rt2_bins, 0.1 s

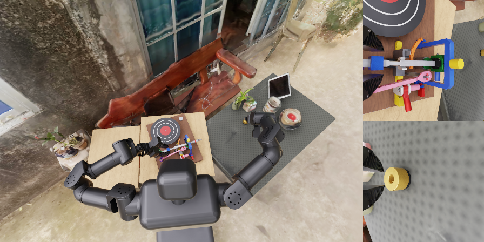R 559 -568 69, 51 -7 -86, 12 99 0, 20. L 340 61 140, 19 -68 -71, -97 -25 -2, 36. Camera -93 -20 1300, 49 -3 -87, -9 -100 -2

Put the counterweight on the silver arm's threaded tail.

0 128 128 128 128 128 128 200 127 128 131 128 128 128 157
